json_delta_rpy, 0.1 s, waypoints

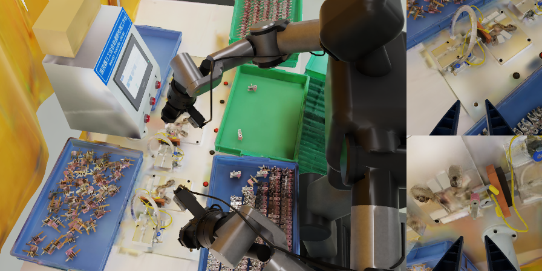R 545 -125 86, 30 -13 -95, 39 92 0, 24. L 390 290 172, 51 -35 -79, -57 -82 0, 28. Camera 271 727 1192, 11 -58 -80, -98 -18 0

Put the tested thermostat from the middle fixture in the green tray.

{"right": {"position": {"x": 3.0, "y": 2.0, "z": -18.2}, "rotation": {"roll": -0.2, "pitch": 0.1, "yaw": 0.1}}, "left": {"position": {"x": 0.5, "y": 0.5, "z": -0.8}, "grip": 0.29}}
